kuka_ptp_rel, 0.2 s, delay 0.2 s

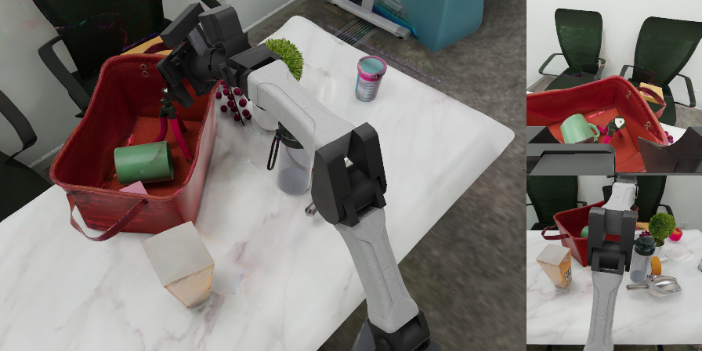R joints -31 130 128 -29 -20 -15, 557 -279 215, 87 -13 -48, -11 -99 6, 74. Camera 110 318 912, 24 -53 -81, -91 -42 0

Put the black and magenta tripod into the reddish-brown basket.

PTP_REL {A1 0.00, A2 0.07, A3 0.21, A4 -0.08, A5 0.00, A6 0.00}
GRIP(73.7)
